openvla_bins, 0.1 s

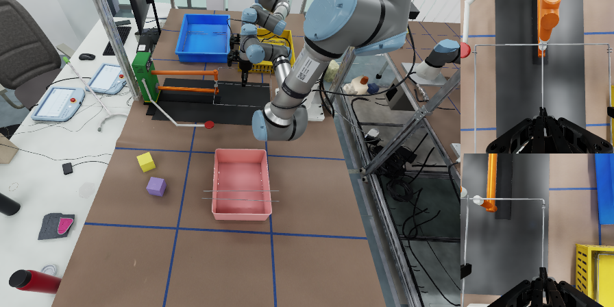R 90 -525 1441, -3 58 81, 6 -81 58, 4. L 77 -393 1343, -4 58 82, 7 -81 58, 4. Camera 1007, 2 -58 -82

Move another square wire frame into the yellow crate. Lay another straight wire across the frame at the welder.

128 128 128 128 128 128 0 128 128 128 128 128 128 0
